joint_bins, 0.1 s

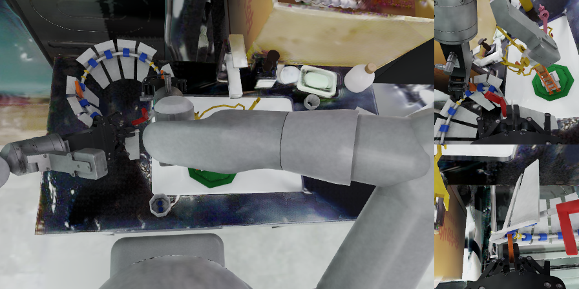R joints 131 14 -124 -107 -12 5 53, 493 18 235, 70 8 -71, -11 99 0, 6. L joints -27 76 32 -127 -34 8 -35, 374 88 225, 39 -81 -43, -83 -12 -54, 2. Camera 138 10 881, 30 -15 -94, -5 -99 15

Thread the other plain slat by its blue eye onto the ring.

128 128 128 128 128 128 128 0 128 128 128 128 128 128 128 0
